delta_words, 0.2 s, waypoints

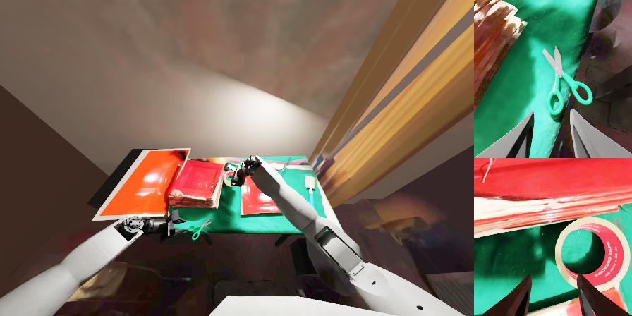R -23 670 449, -48 87 12, 27 1 96, 49. L -260 684 204, 66 72 23, 33 1 -94, 39. Base. Camera 742, 0 72 69, 100 1 0

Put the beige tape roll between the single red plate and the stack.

R up 7 away 13 tipaway 1 cw 1 open 1 L left 6 down 1 near 2 tipaway 0 open 1 B500500500
